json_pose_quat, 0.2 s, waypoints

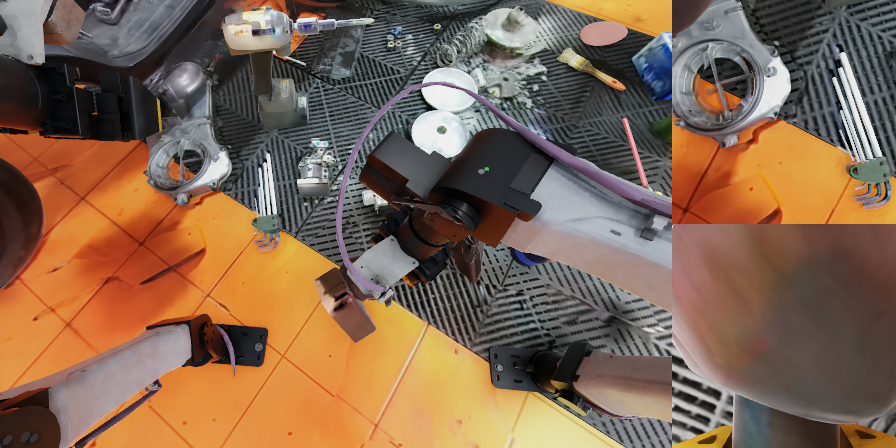R 162 -15 126, -16 16 -97, 72 69 0, 37. L 279 357 311, 49 2 -87, 1 -100 -1, 94. Camera 78 61 563, 31 6 -95, 7 -100 -3
{"right": {"position": [0.162, -0.015, 0.126], "rotation": [0.108, -0.389, -0.914, -0.044], "gripper": 0.037}, "left": {"position": [0.279, 0.357, 0.311], "rotation": [0.007, -0.967, -0.004, -0.253], "gripper": 0.094}}

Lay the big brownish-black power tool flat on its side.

{"right": {"position": [0.140, 0.002, 0.154], "rotation": [0.206, -0.468, -0.857, -0.070], "gripper": 0.001}}
